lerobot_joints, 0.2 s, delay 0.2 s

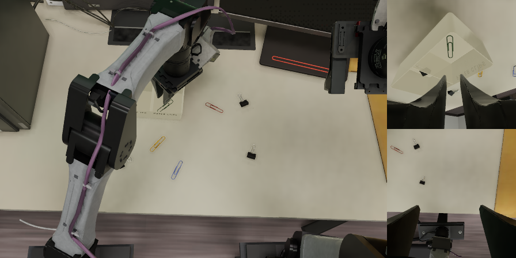R joints -10 84 111 -87 -5 -9, 273 -271 318, 50 -1 -86, 0 -100 1, 87. L joints -28 134 120 -79 0 21, 373 53 66, -4 3 -100, -75 -66 1, 19. Camera 2 11 818, 35 -3 -93, -2 -100 3
{"right_j1.pos": -10.4, "right_j2.pos": 84.3, "right_j3.pos": 110.9, "right_j4.pos": -86.8, "right_j5.pos": -4.6, "right_j6.pos": -9.0, "right_grip.pos": 100, "left_j1.pos": -27.5, "left_j2.pos": 134.1, "left_j3.pos": 120.3, "left_j4.pos": -78.6, "left_j5.pos": -0.5, "left_j6.pos": 21.1, "left_grip.pos": 22}

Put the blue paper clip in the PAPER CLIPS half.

{"right_j1.pos": -10.4, "right_j2.pos": 84.3, "right_j3.pos": 110.9, "right_j4.pos": -86.8, "right_j5.pos": -4.6, "right_j6.pos": -9.0, "right_grip.pos": 100, "left_j1.pos": -35.5, "left_j2.pos": 114.7, "left_j3.pos": 96.7, "left_j4.pos": -73.4, "left_j5.pos": 0.2, "left_j6.pos": 2.4, "left_grip.pos": 38}
